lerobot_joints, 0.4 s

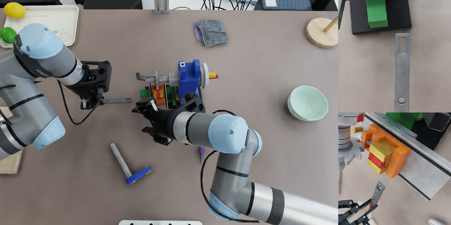R joints 22 -57 90 -35 93 134, 413 61 154, 30 66 -69, -67 -37 -65, 68. L joints -42 -121 -91 -105 -123 29, 503 208 94, -3 -15 -99, -100 3 3, 18. Camera 211 -16 774, 34 -2 -94, 0 -100 1
{"right_j1.pos": 22.0, "right_j2.pos": -56.6, "right_j3.pos": 89.8, "right_j4.pos": -35.0, "right_j5.pos": 92.8, "right_j6.pos": 133.8, "right_grip.pos": 78, "left_j1.pos": -42.3, "left_j2.pos": -120.8, "left_j3.pos": -90.5, "left_j4.pos": -105.4, "left_j5.pos": -123.0, "left_j6.pos": 28.5, "left_grip.pos": 20}

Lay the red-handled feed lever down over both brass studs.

{"right_j1.pos": 22.0, "right_j2.pos": -56.6, "right_j3.pos": 89.8, "right_j4.pos": -35.0, "right_j5.pos": 92.8, "right_j6.pos": 133.8, "right_grip.pos": 77, "left_j1.pos": -50.5, "left_j2.pos": -132.7, "left_j3.pos": -79.3, "left_j4.pos": -108.2, "left_j5.pos": -132.0, "left_j6.pos": 36.7, "left_grip.pos": 1}
